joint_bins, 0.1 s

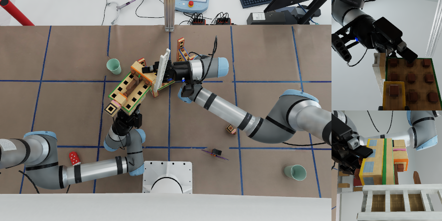R joints 41 -35 66 34 121 308, 444 88 440, -16 98 15, 3 -14 99, 66. L joints -13 -126 -79 -254 -63 215, 343 125 400, 45 -48 76, 61 78 13, 32. Camera 143 -10 1103, 24 2 -97, 1 -100 -2

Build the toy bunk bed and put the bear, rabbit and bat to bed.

130 125 130 130 129 130 193 128 128 128 128 128 128 0
